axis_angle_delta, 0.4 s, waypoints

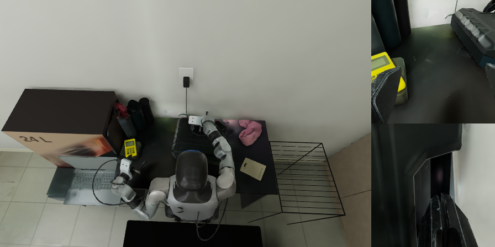R 444 -40 69, 45 22 -86, 89 -10 44, 0. L 166 286 144, 89 -36 -26, -36 -93 6, 82. Camera -191 12 1146, 50 3 -87, 4 -100 -1

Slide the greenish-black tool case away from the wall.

right position: -1.0 0.5 -2.5; rotation: -0.03 0.98 0.22 5.5
